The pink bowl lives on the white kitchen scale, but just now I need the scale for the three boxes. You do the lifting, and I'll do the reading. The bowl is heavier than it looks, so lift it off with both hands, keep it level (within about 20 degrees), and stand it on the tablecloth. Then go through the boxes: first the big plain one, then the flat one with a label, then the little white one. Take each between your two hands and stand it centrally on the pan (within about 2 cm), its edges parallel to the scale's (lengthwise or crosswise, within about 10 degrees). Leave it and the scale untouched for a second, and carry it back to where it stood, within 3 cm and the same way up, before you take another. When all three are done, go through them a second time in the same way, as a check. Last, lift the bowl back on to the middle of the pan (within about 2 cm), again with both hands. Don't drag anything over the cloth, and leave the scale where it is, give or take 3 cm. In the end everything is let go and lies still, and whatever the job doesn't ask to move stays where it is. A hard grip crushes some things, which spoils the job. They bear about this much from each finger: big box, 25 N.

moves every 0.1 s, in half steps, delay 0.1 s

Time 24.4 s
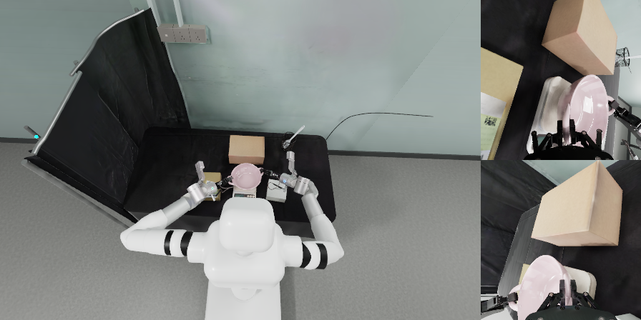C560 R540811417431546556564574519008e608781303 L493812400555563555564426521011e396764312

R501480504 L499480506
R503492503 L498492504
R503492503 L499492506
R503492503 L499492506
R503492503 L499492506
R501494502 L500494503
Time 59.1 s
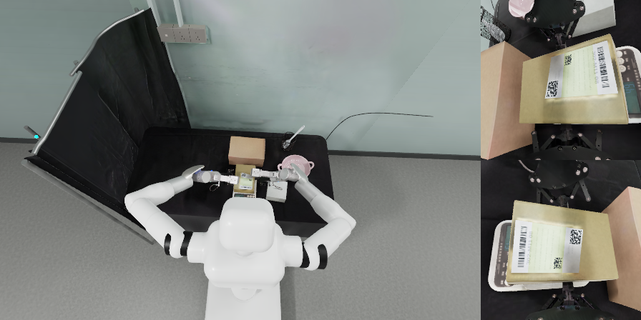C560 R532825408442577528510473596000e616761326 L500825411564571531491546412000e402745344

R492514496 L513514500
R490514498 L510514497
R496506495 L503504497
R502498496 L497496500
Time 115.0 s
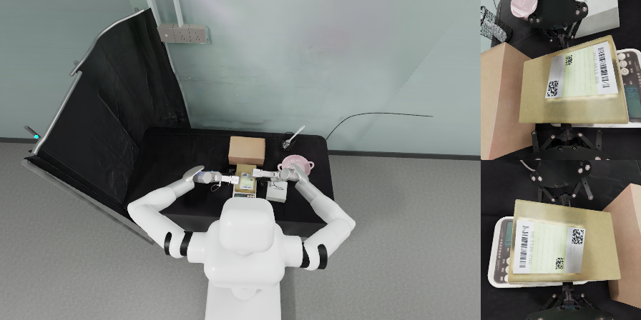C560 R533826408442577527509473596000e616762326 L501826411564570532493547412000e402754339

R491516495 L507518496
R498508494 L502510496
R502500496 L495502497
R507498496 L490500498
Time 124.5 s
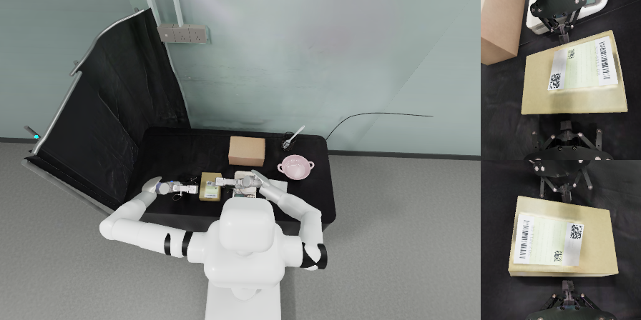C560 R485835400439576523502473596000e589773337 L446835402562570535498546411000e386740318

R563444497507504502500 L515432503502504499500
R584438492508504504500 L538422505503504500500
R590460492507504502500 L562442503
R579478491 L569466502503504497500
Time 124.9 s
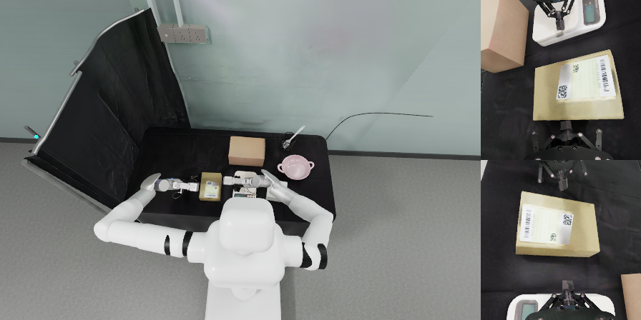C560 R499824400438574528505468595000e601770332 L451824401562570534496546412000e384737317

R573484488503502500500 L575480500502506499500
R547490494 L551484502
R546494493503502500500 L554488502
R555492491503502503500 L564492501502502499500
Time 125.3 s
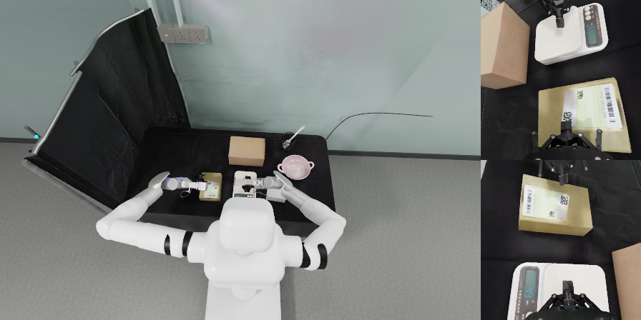C560 R510822398438573530505466594000e611767326 L462822401563571533494546412000e385738319

R573492494504504502500 L584490498502506496500
R547496494 L555492501
R545496494503502500500 L555494501
R553494492 L565498500
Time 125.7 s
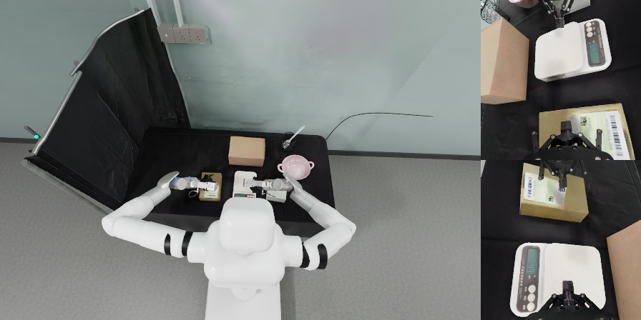C560 R520821397438572533507464593000e618764320 L473822401564570532493547412000e387741322

R572496492504502502500 L584496495502506499500
R547496494 L556494498
R547498494 L556494498
R553494492503502503500 L566498497
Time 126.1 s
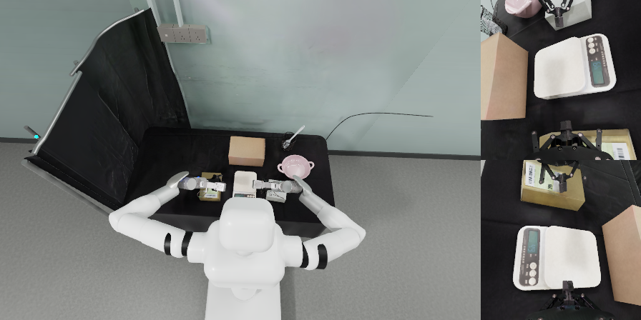C560 R532820396437570534508462592000e625759313 L485822400564570531491547412000e391746327

R572496492504504502500 L584496495500506497500
R546500493 L556494498e521528516
R546498496502502499500 L552496500e524528516
R555494494503502500500 L562500500
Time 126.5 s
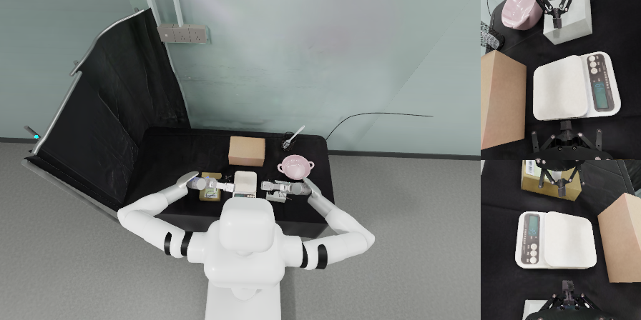C560 R542820395437569537510460591000e630755308 L496822399565570529489547412000e396751331

R570496493504504502500 L580498496500504497500
R546498493 L554498496
R547502494502502499500 L551498499
R555498494503502500500 L561500501503502500500
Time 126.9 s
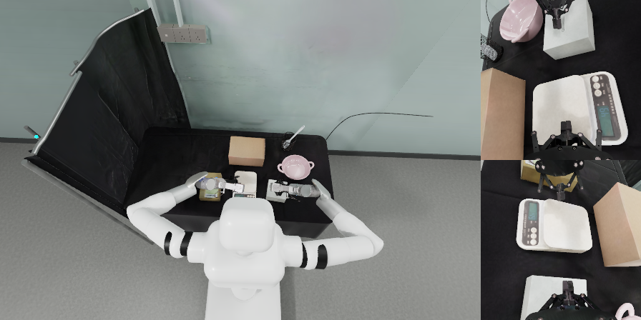C560 R552819393437567539511458590000e633749303 L508823399566570529489547412000e402756336

R571500495503504500500 L581498497
R547502494 L554496499
R546504496503502500500 L553496498499504498500
R552504493 L561500501
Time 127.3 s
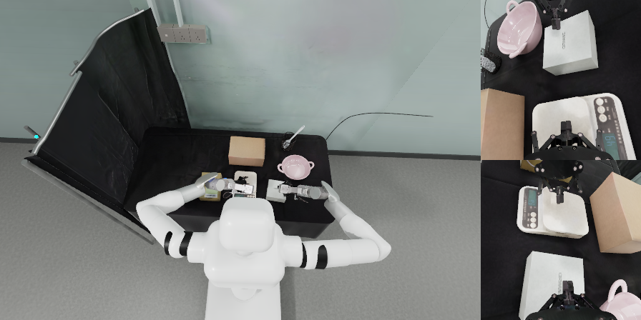C560 R563818392437566541512456589000e636744298 L521823398566570528487547412000e410760341

R566508495503504500500 L574498498
R544504497 L552498500502502499500
R533510496 L543496501
R526512497501502502500 L538498502503502500500
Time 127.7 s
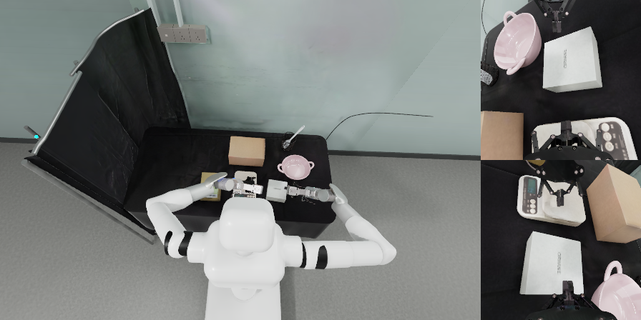C560 R572819392437565543514455588000e637741296 L531824398567570527486547413000e417763345

R527516498 L541496499
R520514496 L531498503
R516510497503502500500 L525496502
R513508497 L520498502
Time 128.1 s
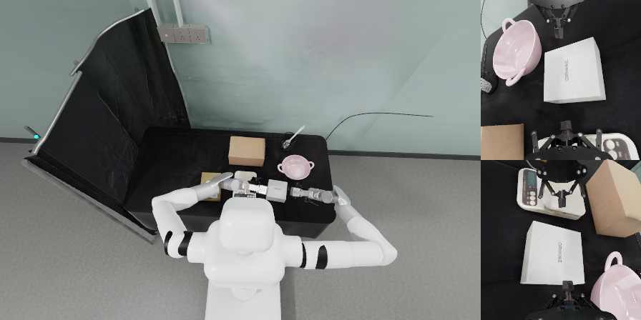C560 R577822391438564545515454587000e637741295 L538824397567570526485547413000e422765347

R513510494 L518496503500502500500
R512508498 L515498503
R512506498 L517496502
R512506498 L518498500
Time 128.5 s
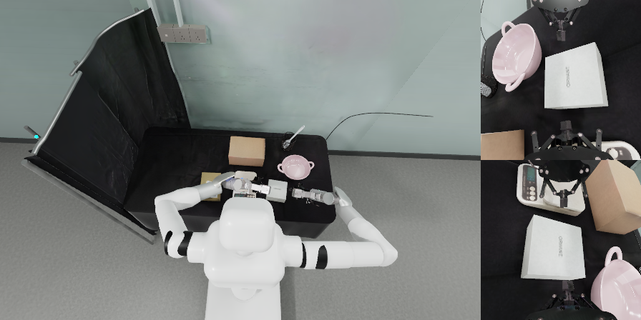C560 R579823391438564545515453587000e638740295 L541824397567570526484547413000e425765349

R506504498 L513496503
R502504499 L505496503
L501496504
L501498504
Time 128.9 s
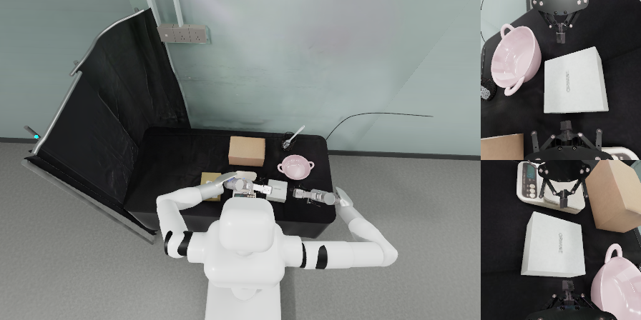C560 R580824391438564546515453587000e638740295 L543824397567570525484547413000e426766349

L501498502
hold
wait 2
R500522500 L501522502
R497546500 L503546503
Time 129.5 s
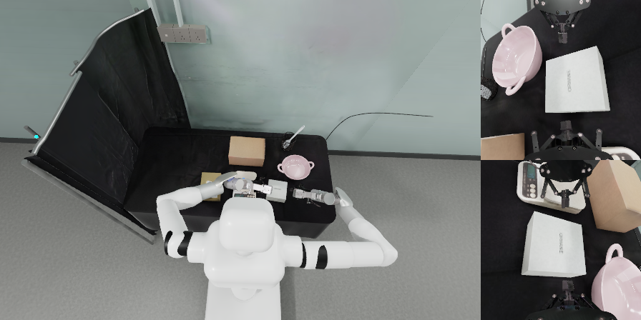C560 R580824391438564545515453587000e637741295 L543824398567569526485547413000e426766349

R492554499 L504558499
R487548500 L509552495
R484526503 L515530493
R480510504 L518516493
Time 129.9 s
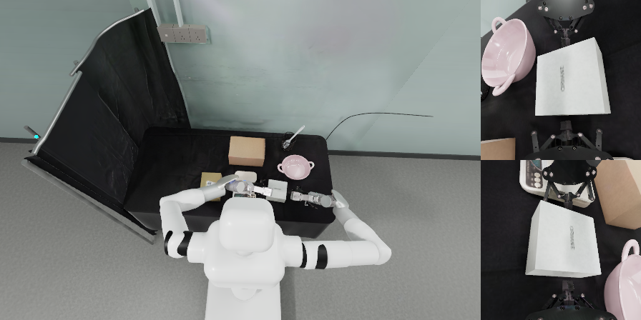C560 R578834391438564545515453587000e635747297 L545833398567569526484547413000e430768348

R481500505 L519506495
R480498507 L517504496
R487492506 L510498497
R490486503 L508492494
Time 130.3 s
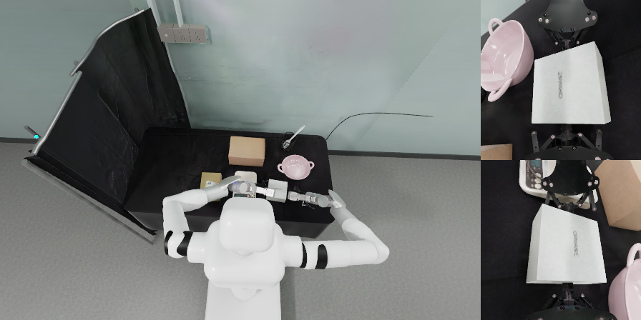C560 R576835391438565545515454587000e635748298 L547834398567570527485547413000e432769349

R491468502 L505474493
R493454504 L505458493
R494436505 L506440498
R494428505 L507430496
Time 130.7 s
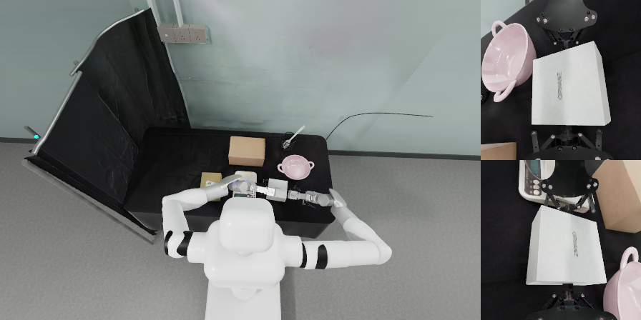C560 R576830391438565545515454587000e636745297 L547829397566571526485547413000e431768349

R494450505 L507450496
R494478505 L507478496
R493492501 L506494495
R493492501 L506496495
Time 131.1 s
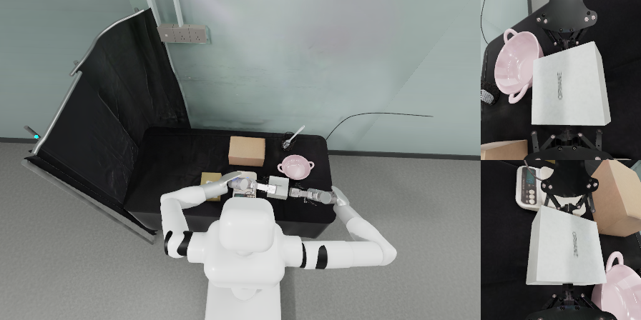C560 R576822392439565545515453587000e637742296 L547822398566570526485547413000e429765350

R491494502 L506496495
R491494502 L506496495
R494494502 L506496495
R494494502 L505496496
R494496502 L505496496
R494496502 L506496495
R493496501 L506498495
R494496499 L505498496
R496496501 L506498495
R494496502 L506498495
R493496501 L505498496
R493496501 L505498496
R494496502 L505498496
R469492510 L481492503
R447486518501496502500 L456488510499498498500
R427482522503492503500 L439486517
R424482527503494503500 L433486517502496499500
R425482526501494502500 L436486517
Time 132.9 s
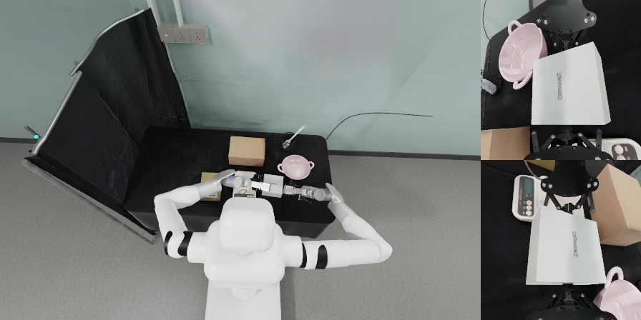C560 R566821395438565544514454588000e636745299 L538820400566570527486547413000e423763349

R425484526501494502500 L436490517500496500500
R422488526503494503500 L433492517499496498500
R421490524503494503500 L433494517499496498500
R423492523501494502500 L435496515500496500500
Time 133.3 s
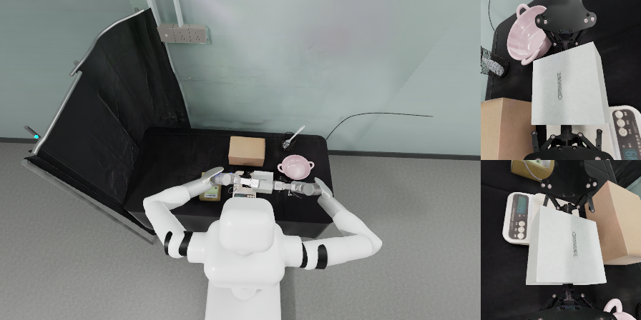C560 R553819400436564542511453588000e632752306 L524819404565570529489547412000e413760345

R424494524501494502500 L435498515500496500500
R426496523500494503500 L436498514500496500500
R429508521 L441510513
R437518519501496502500 L449520511500498497500
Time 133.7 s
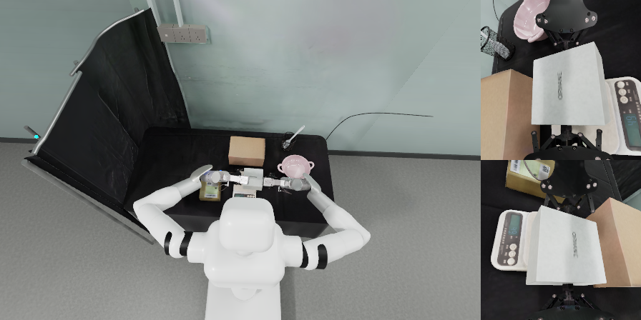C560 R539819405435564540509453588000e626758313 L510819408564570532492547412000e406756341

R445520515 L457526507
R456514510 L468520506
R475518505 L487522500
R488520502 L500524497
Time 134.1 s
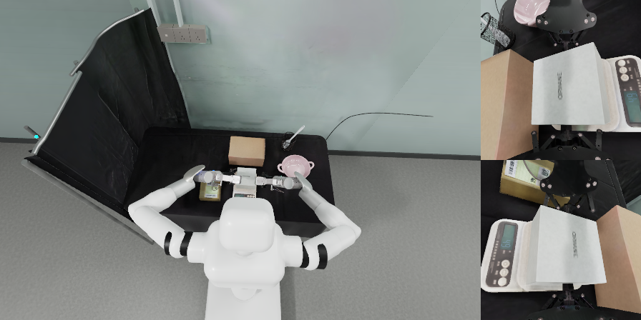C560 R531824408434564540508453588000e620763318 L502823411564569533493548412000e403755338

R493516498 L506520495
R500508497 L498510494
R507502496 L493504495
R513500497 L489502496
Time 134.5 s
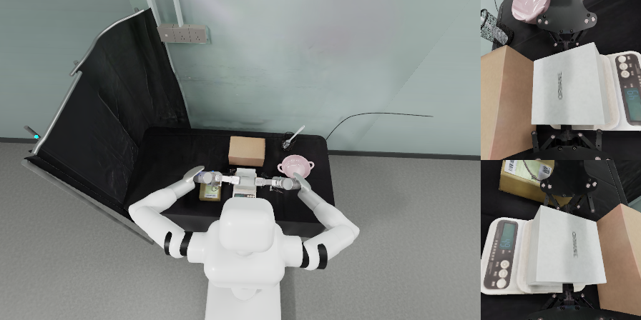C560 R531826408434564540507453588000e619764319 L502825411565569533493548412000e403756338

R517502499 L483502498
R520502499 L477504501
R522504498 L478504502
R518506500 L484504503
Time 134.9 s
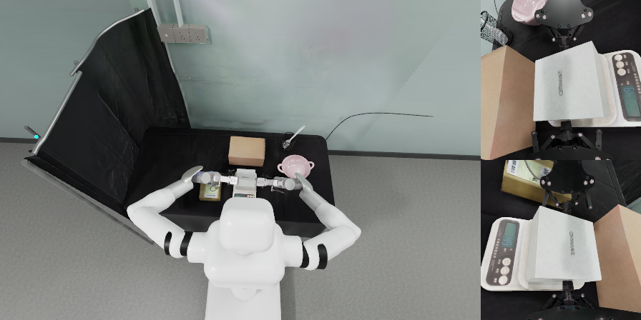C560 R532825407433563540507452588000e621763318 L500825410566569532493548412000e402755337

R511508501 L488504502
R508506501 L491504502
R508506501 L491506502
R508506501 L491506502
R508506501 L491504502
R508506501 L493504504
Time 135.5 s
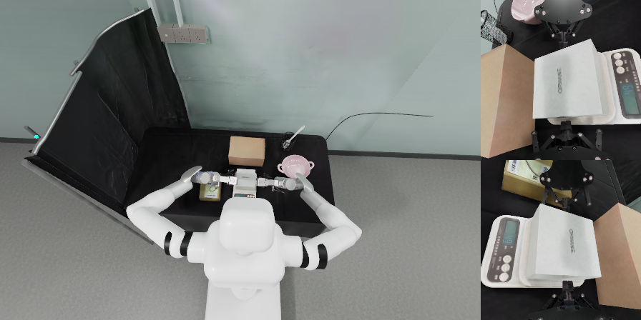C560 R533825407433563540507453588000e621763317 L499825410565569532493547412000e401755336

R506504501 L494502502
R503502500 L497502503
hold
hold
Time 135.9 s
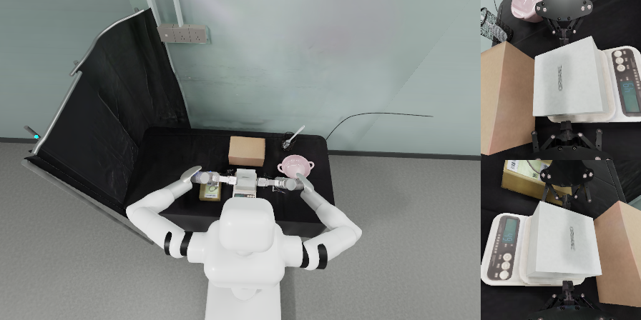C560 R534825407433563540507453588000e621763317 L498825411565569532493547412000e401755336

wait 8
R491504502500498500500 L509504495500498500500
R483506504500496500500 L519508492500496500500
R476502502 L527506488
R476498502 L526502491
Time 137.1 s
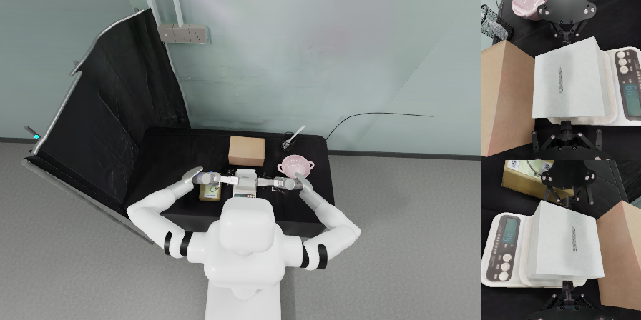C560 R532826407433564539506453588000e620763318 L501826410564569534495547412000e402756337

R486494502 L516496494
R490488501 L510490494
R492476499 L508480494
R492468499 L506472495
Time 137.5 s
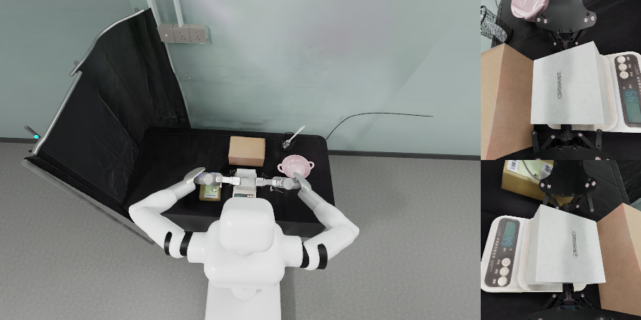C560 R531826408434564539506453588000e619764319 L502826410563570534495547412000e403756337

R491456502 L507458496
R491448502 L507450496
R493462504 L509464498
R493480501 L509482498
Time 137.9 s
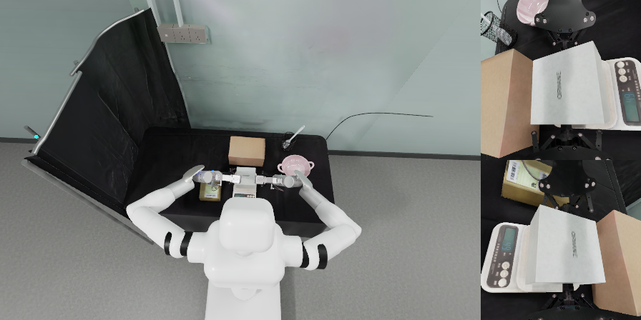C560 R531819408434564539506453588000e621762319 L502819410563570534495547412000e401754337

R493492498 L506494495
R492494499 L506494495
R492494499 L507494496
R492494499 L507494496
R493494501 L507496496
R494494499 L506498495
R494496499 L506498495
R494496499 L505498496
R494496499 L506498498
R494496499 L506498498
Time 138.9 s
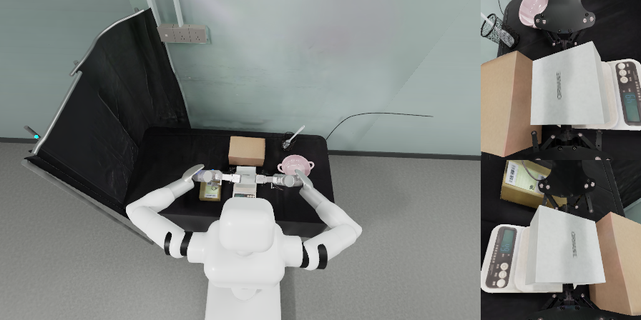C560 R531818408434564539506453588000e622761318 L502818410563570534495547412000e401754337

R494496499 L506498498
R494498499 L505498496
R494498499 L505498496
R494498499 L506498498
R496498498 L507498496
R496496498 L507498496
R522498489500500500500 L532500489500504500500
R547500481500504500500 L558500482500506500500
R566504476500506500500 L577500477499508498500
R568504472500506500500 L579502476499508498500
R568504472500506500500 L580502477500508500500
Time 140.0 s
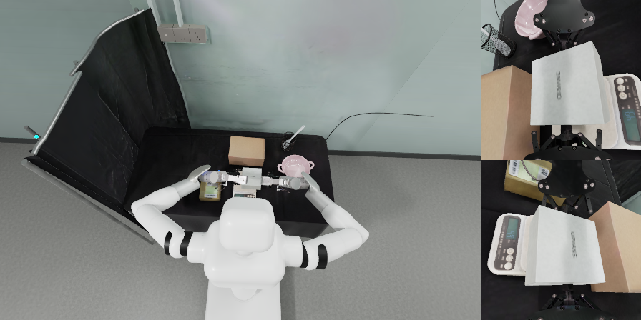C560 R540818405435564541509453588000e626758313 L512818408564570532492547412000e405756340

R540502482 L552502485
R540502482498502501500 L552502485500506497500
R550500476500504503500 L561506483499506498500
R566504473 L576508476500508500500
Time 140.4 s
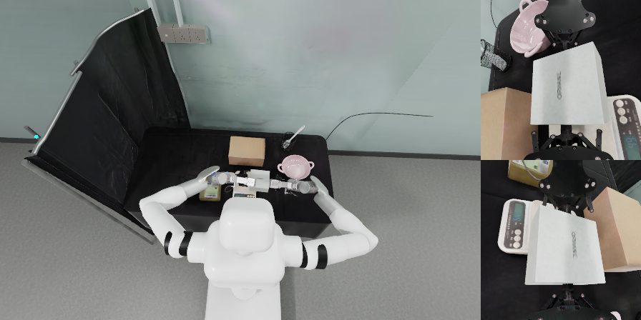C560 R553819400436564543512453588000e631752306 L524819404566570529489547412000e413759345

R540504482 L551504483
R538512484500504500500 L548514483499506498500
R547520479501506502500 L558524482499506498500
R562530471500506500500 L573530475500508500500
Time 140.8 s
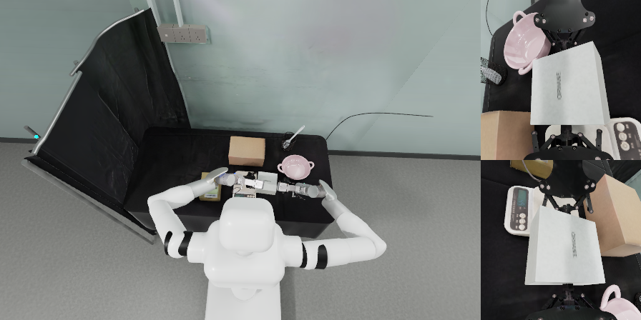C560 R563821397438564546515452587000e634748301 L535821402567570527486547413000e420762348

R536520480 L546520480
R530530483 L540528482
R528536484500502503500 L540540485499502498500
R536544480 L546544477499506498500
